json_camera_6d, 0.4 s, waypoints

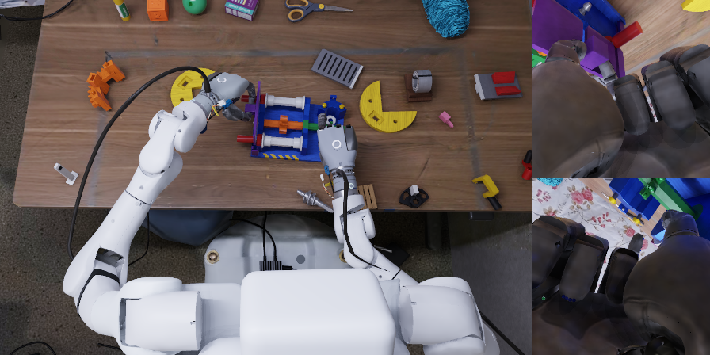R 150 -126 1279, 8 -40 91, -11 91 41, 31, tips -58 -148 230, -56 -187 230, -25 -142 130, -7 -151 124, 12 -154 121. L -41 -174 1252, 26 30 92, 9 -96 28, 19, tips -51 151 225, -52 179 226, -20 146 129, -1 148 123, 18 153 118. Camera 1279, 0 -29 -96
{"right": {"position": [0.150, -0.126, 1.279], "rotation": [0.991, 0.133, -0.031, -0.109, 0.907, 0.407], "gripper": 0.031, "thumb": [-0.058, -0.148, 0.230], "index": [-0.056, -0.187, 0.230], "middle": [-0.025, -0.142, 0.130], "ring": [-0.007, -0.151, 0.124], "little": [0.012, -0.154, 0.121]}, "left": {"position": [-0.041, -0.174, 1.252], "rotation": [-0.962, -0.008, 0.272, 0.088, -0.955, 0.283], "gripper": 0.019, "thumb": [-0.051, 0.151, 0.225], "index": [-0.052, 0.179, 0.226], "middle": [-0.020, 0.146, 0.129], "ring": [-0.001, 0.148, 0.123], "little": [0.018, 0.153, 0.118]}}

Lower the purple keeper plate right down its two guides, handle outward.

{"right": {"position": [0.150, -0.126, 1.279], "rotation": [0.991, 0.134, -0.032, -0.109, 0.907, 0.407], "gripper": 0.034, "thumb": [-0.058, -0.148, 0.230], "index": [-0.055, -0.186, 0.229], "middle": [-0.025, -0.142, 0.130], "ring": [-0.007, -0.150, 0.124], "little": [0.012, -0.154, 0.121]}, "left": {"position": [-0.041, -0.171, 1.264], "rotation": [-0.962, -0.008, 0.274, 0.089, -0.955, 0.283], "gripper": 0.000, "thumb": [-0.051, 0.151, 0.225], "index": [-0.052, 0.179, 0.226], "middle": [-0.020, 0.146, 0.129], "ring": [-0.001, 0.148, 0.123], "little": [0.018, 0.153, 0.118]}}
